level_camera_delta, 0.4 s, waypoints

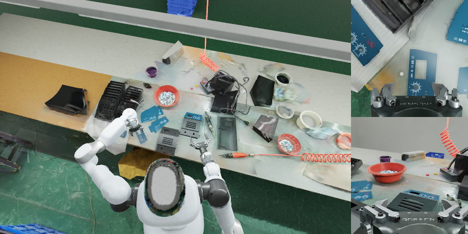R 155 1253 513, -21 27 94, 97 -2 23, 102. L -314 1367 571, -1 100 1, 86 1 51, 74. Camera 1408, 0 88 47, 100 1 0

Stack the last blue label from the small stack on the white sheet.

L523528496499514499501
